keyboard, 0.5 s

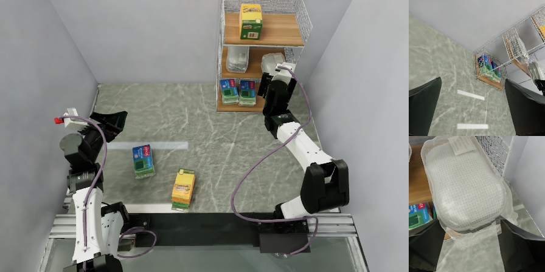R 285 682 640, 31 12 94, 95 -3 -31, 66. L -298 663 464, 14 2 99, 68 -73 -8, 85. Camera 974, 1 86 51, 100 -1 0

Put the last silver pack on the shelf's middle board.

R> d3 f11 w87 x22
